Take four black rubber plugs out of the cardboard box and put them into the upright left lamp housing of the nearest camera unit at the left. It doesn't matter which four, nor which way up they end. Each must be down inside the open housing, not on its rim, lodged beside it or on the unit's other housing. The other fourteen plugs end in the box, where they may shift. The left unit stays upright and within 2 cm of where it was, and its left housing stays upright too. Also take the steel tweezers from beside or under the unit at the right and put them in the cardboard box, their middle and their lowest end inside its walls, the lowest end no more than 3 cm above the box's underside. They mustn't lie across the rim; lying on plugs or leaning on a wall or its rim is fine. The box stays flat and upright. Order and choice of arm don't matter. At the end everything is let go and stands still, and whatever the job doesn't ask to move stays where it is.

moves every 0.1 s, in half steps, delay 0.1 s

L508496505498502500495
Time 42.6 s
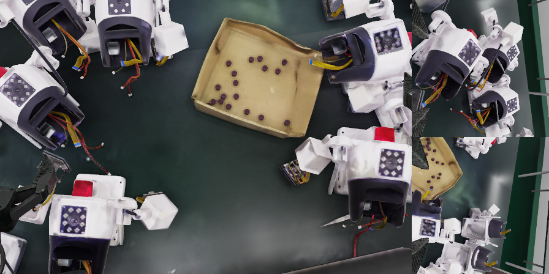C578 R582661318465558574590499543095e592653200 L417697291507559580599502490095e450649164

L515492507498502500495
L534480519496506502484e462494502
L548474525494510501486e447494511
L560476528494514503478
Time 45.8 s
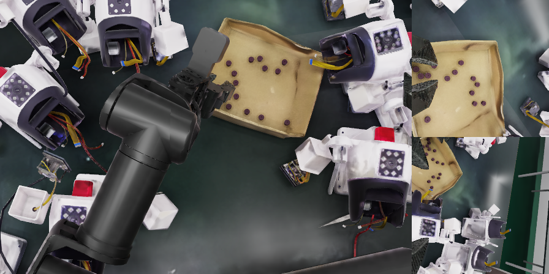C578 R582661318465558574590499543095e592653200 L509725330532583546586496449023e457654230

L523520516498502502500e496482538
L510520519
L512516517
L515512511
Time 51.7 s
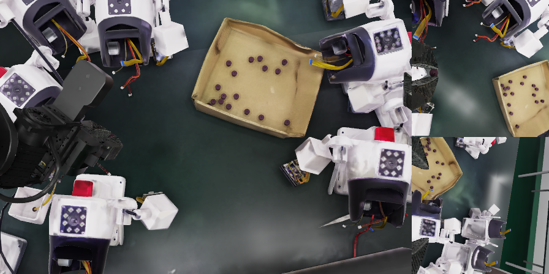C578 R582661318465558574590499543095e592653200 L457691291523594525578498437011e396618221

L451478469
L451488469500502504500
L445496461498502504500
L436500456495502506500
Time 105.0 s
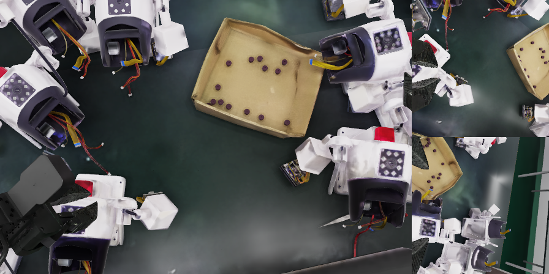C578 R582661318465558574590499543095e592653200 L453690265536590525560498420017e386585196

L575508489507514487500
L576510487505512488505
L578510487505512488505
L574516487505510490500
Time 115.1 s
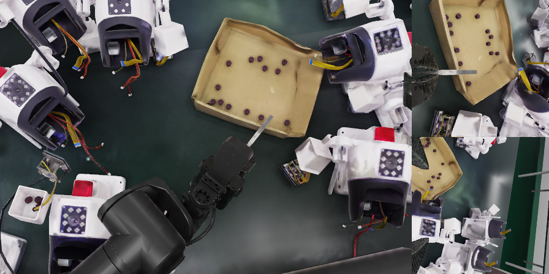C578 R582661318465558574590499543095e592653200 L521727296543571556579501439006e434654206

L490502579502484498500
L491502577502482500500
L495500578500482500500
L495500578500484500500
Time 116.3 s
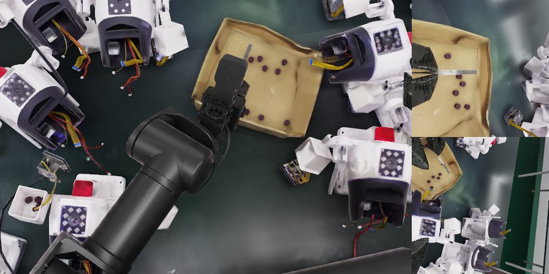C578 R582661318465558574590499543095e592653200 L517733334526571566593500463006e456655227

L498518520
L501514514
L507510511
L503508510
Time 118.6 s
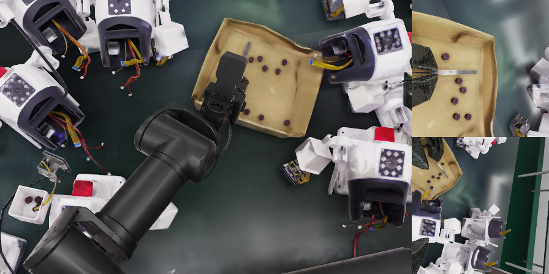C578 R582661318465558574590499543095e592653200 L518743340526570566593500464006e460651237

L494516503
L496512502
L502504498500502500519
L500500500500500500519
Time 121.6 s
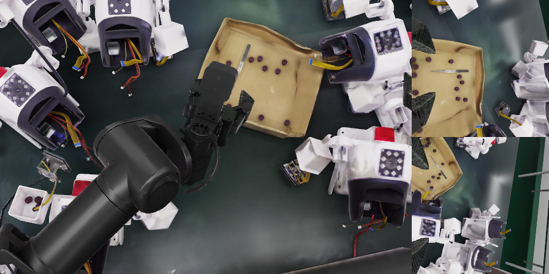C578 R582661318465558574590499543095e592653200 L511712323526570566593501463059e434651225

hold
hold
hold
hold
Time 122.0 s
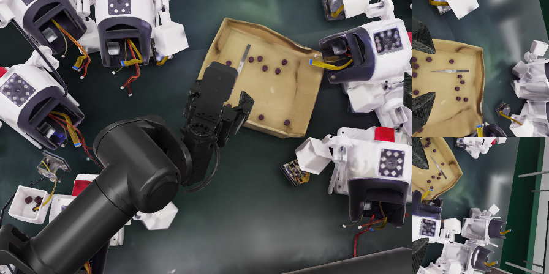C578 R582661318465558574590499543095e592653200 L511712323526570566593501463059e434651225

hold
hold
hold
hold
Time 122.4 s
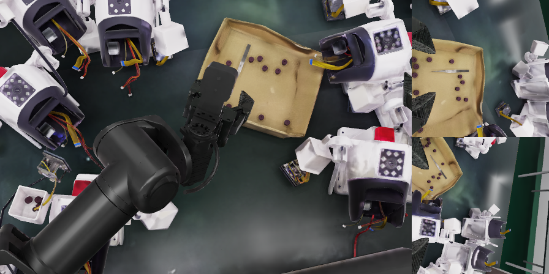C578 R582661318465558574590499543095e592653200 L511712322526571566593501463059e434651225

done
